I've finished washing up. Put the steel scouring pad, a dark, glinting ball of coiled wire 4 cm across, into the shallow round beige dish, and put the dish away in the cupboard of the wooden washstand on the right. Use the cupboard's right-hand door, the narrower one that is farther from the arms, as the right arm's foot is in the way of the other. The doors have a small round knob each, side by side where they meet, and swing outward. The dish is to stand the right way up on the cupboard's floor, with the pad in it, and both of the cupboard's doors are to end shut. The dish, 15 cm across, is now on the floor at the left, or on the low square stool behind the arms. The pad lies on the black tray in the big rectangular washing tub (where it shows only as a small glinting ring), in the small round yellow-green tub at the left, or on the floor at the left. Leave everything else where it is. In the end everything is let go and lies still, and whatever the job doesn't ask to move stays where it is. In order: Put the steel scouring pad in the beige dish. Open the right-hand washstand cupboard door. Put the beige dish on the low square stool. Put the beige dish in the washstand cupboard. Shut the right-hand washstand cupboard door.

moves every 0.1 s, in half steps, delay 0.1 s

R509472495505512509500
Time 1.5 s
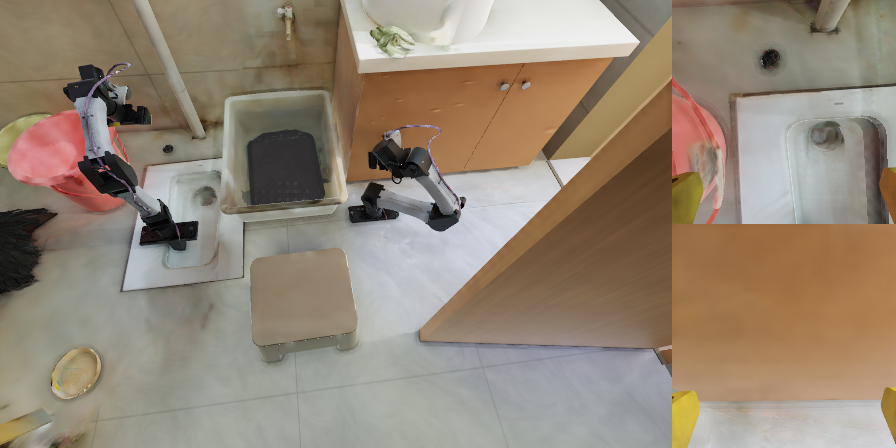C561 R548735459493554584599496511094 L324715473498588548600498508094

R518442491509522518500
R516440490509522518500
R511430492513522518493
R507428493512522516493
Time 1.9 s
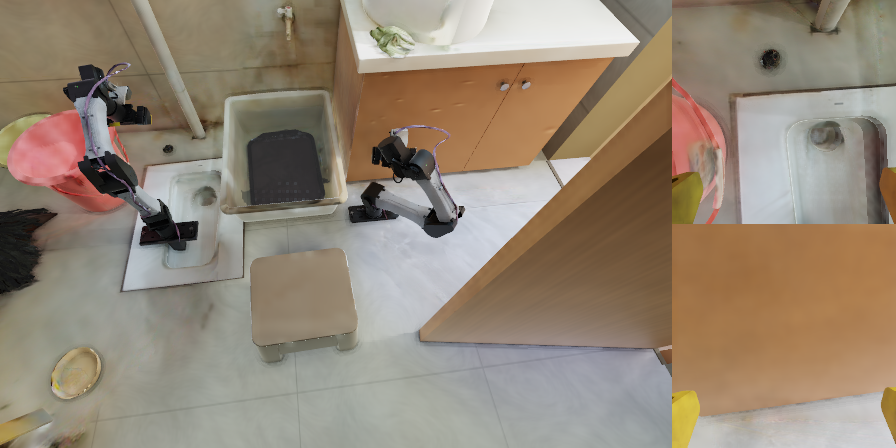C561 R551729457498550586600505499093 L324715473498588548600498508094

R503438494510518514500
R503430494514520516500
R501426492513522518500
R501438496512518516500
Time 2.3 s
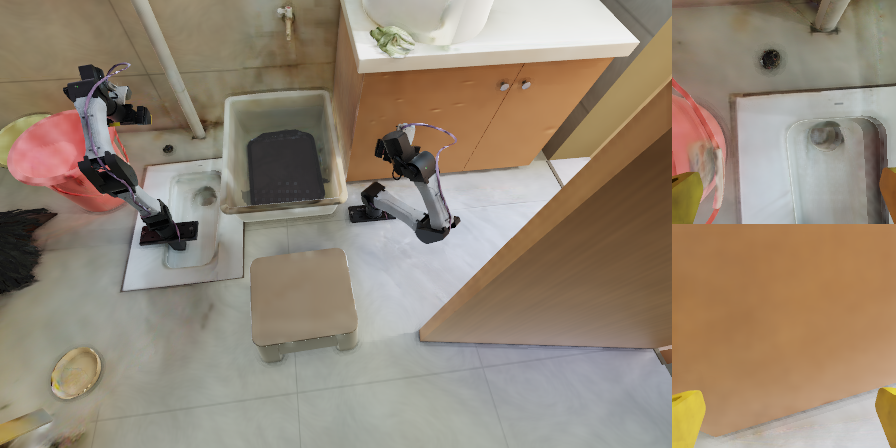C561 R554719455506546589598514486088 L324715473498588548600498508094

R499428496516520517492
R497426495515522519492
R498438498514520514500
R496428499516520517500
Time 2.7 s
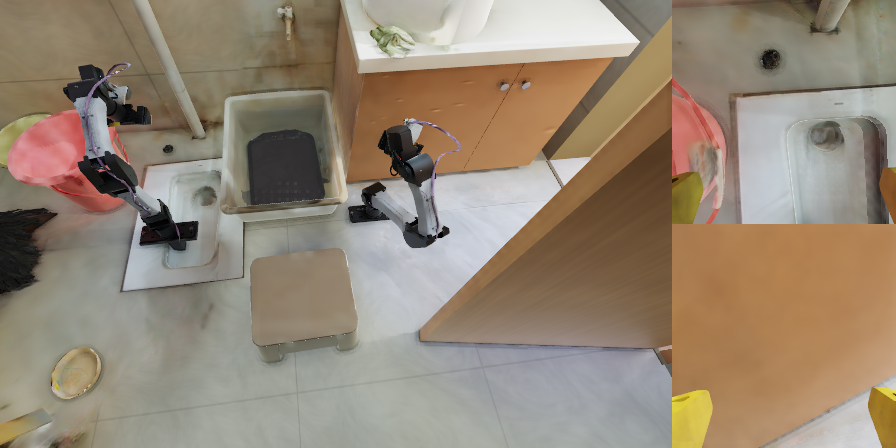C561 R556709452517540590593524471081 L324715473498588548600498508094

R494426499518520517500
R499410494521530521492
R499404496525534524492
R496406497525530524492
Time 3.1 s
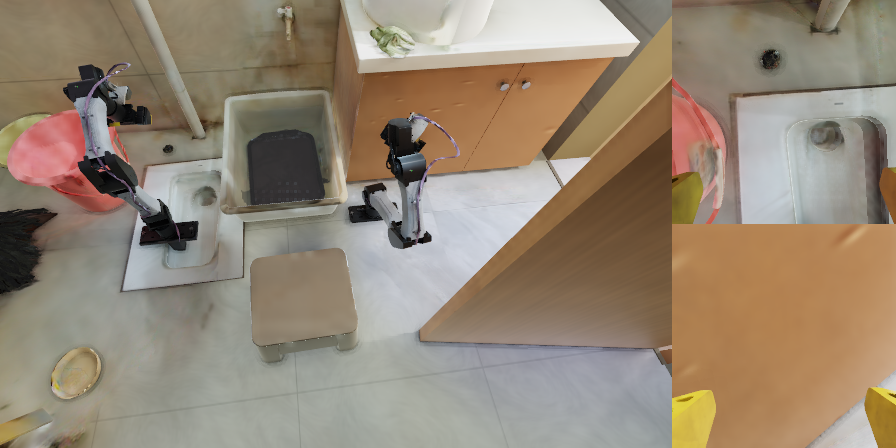C561 R558697449530535589584535458075 L324715473498588548600498508094

R494408501525530524500
R493412503527528524494
R493414503527530524500
R495418505529528523494
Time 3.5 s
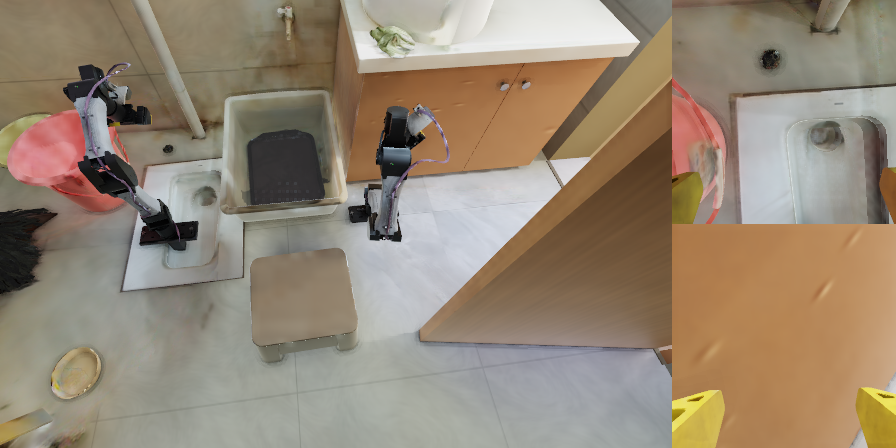C561 R559683447546528584568550446067 L324715473498588548600498508094

R495420505529530523500
R496426510529528523495
R498428512529528523500
R500438514529526521500
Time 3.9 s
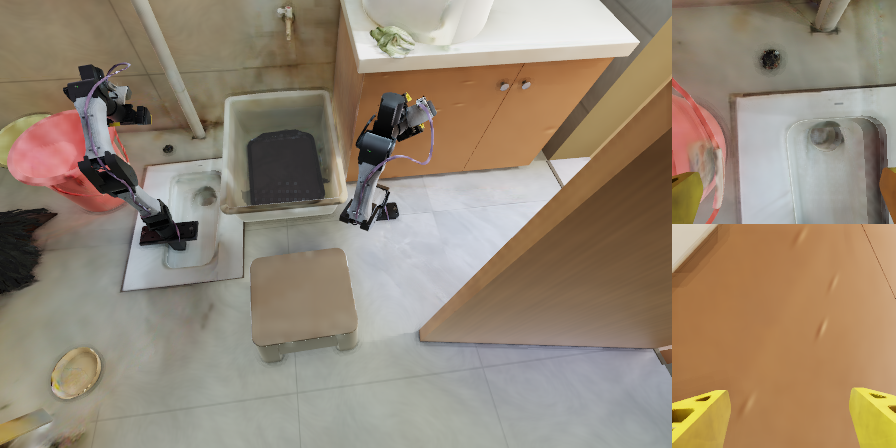C561 R559670444562521576549564442061 L324715473498588548600498508094

R502446514527526522500
R505456517529526521500
R509458518531524521500
R519470523531522521500 L505520521498498500492
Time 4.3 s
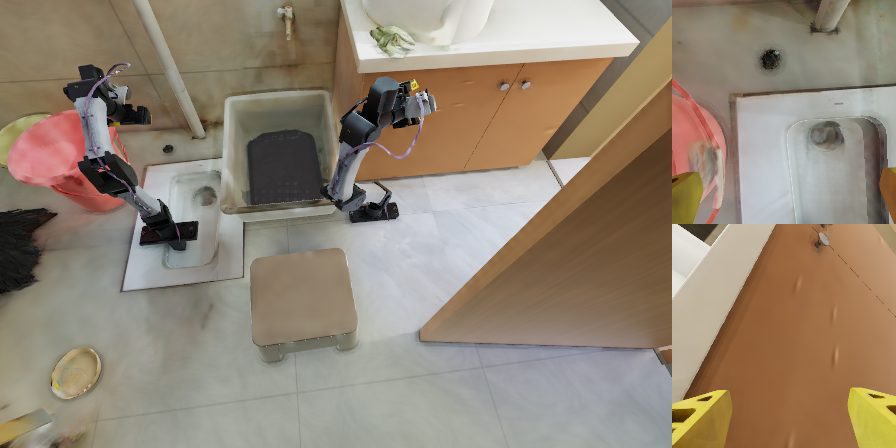C561 R560661444574517565533576443060 L324715473498588548600498508094

R526470526531518519500 L512540542494496499492
R524480526526512514500 L509544544494496499500
R544480529529508511500 L508554554492494499493
R562480532533508509500 L501554557494492499493
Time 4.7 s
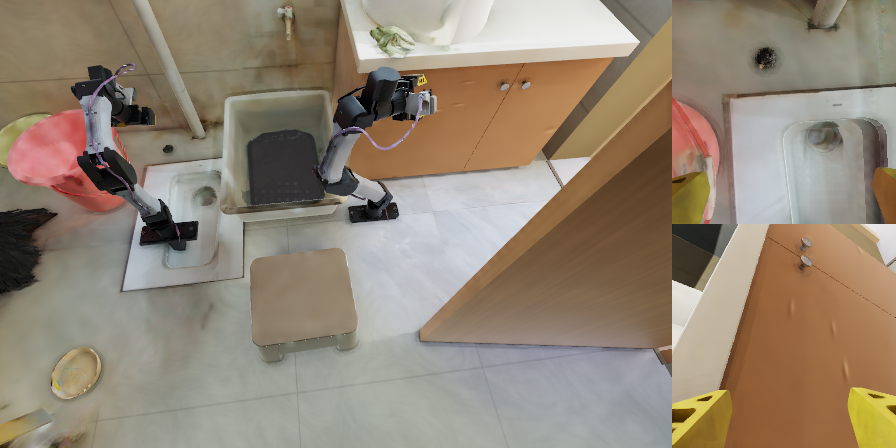C561 R565658445583517553514586451060 L325720477498590544600498508085

R558480527529506507500 L502544549498492500500
R569480525528506504500 L501544547498492500492
R577480528528502502500 L497542544498492502493
R593486529528504502500 L497546546498492502500
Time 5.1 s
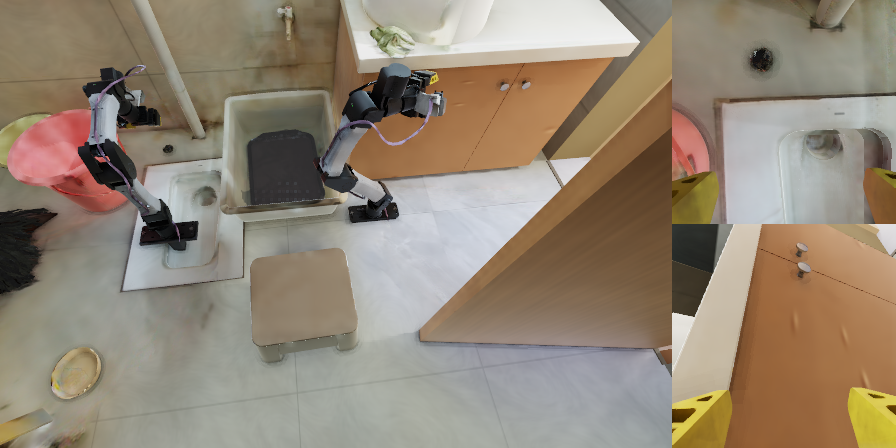C561 R573659449583517553506592462060 L326728484498591541599498511075

R578484516522508499500 L498538536498494500500
R573482524521494497500 L496544536496494499494
R562482542521480495500 L494546540496494499494
R569486537521484495500 L492554541496494501500
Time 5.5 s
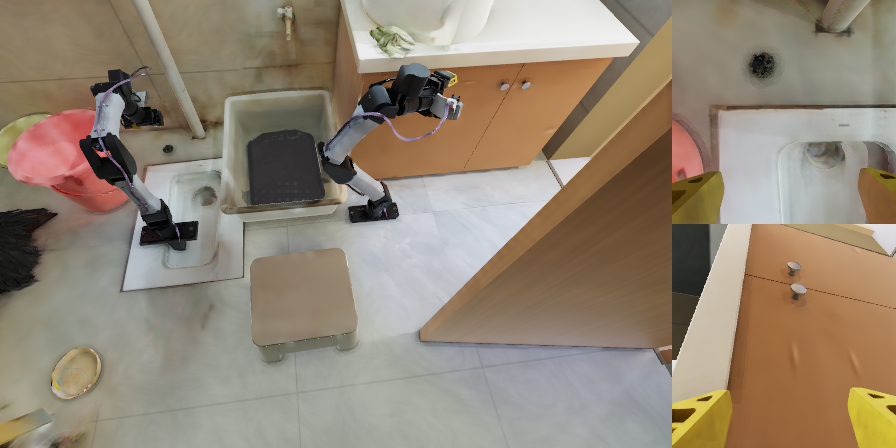C561 R586660451586516548498596472060 L325734489497592539599498513070

R580494533519484495500 L490564541494494501500
R586498530519484495500 L488564541494492501500
R583496525517484493500 L488558541496492499500
R581494523518480491500 L486562538496492499500
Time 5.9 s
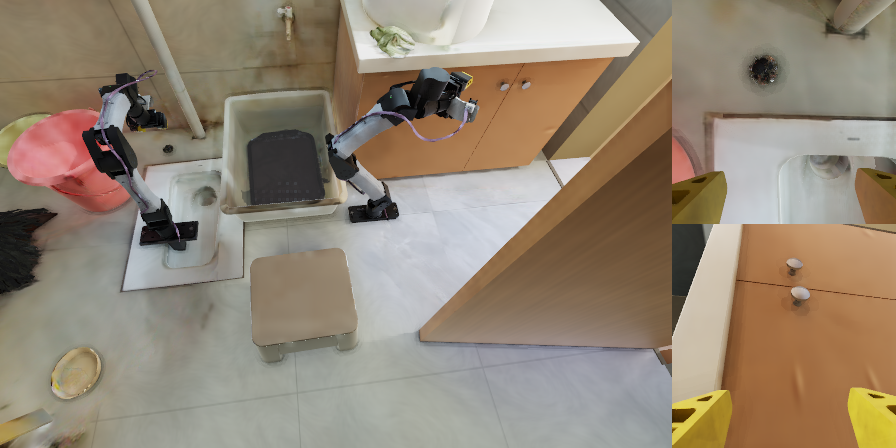C561 R597664454583516553495598479060 L324743494496593536599498516068

R580494521518478491500 L482564536496492499500
R574494520516478488500 L481562533496492501500
R572496519516476488500 L477564533496492501500
R568498517516474488500 L475564530498492502500
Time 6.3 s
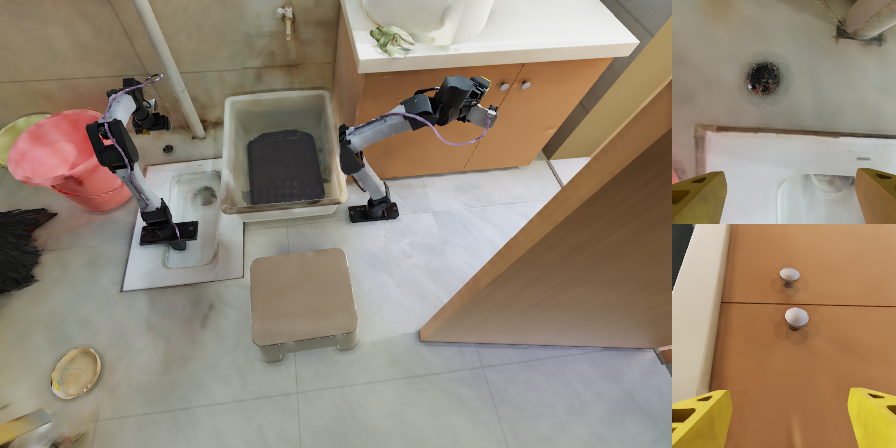C561 R614668457578513561492599488060 L322753500496594533598498519068

R565498512514476488500 L472560526498492502500
R541490510510480487500 L477546519498494500500
R529486511508482485500 L479538515498494500500
R523486508508482485500 L482534511
